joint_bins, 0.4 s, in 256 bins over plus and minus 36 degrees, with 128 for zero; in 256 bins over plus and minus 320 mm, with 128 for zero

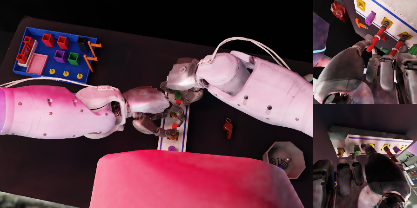R joints 94 -22 -26 75 -109 6 17, 463 9 71, 1 0 -100, -60 -80 -1, 32, tips -52 -68 199, -48 -108 199, -28 -75 101, -8 -76 93, 11 -84 84. L joints 105 -40 -48 102 -61 -26 19, 346 7 131, -32 -63 -71, 89 -46 1, 10, tips -43 86 191, -43 104 191, -28 79 96, -7 80 91, 13 87 82. Camera 172 37 790, 34 4 -94, 13 -99 0

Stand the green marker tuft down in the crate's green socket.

126 129 127 125 127 126 128 84 128 128 128 128 128 128 128 128 128 128 128 128 128 128 128 128 128 128 128 128 128 128 0 128 128 128 128 128 128 128 128 128 128 128 128 128 128 128
